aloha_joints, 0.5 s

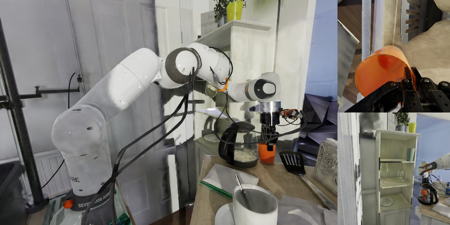R joints -7 50 -10 -65 -2 110 -143, 713 -201 79, -13 -12 -98, -74 -65 18, 4. Camera 5 -453 391, 52 83 -19, 84 -54 -6
[-0.119, 0.865, -0.171, -1.139, -0.028, 1.915, -2.490, 0.05]

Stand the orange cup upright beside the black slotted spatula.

[-0.234, 0.660, -0.086, -1.401, 0.144, 2.114, -2.636, 0.00]
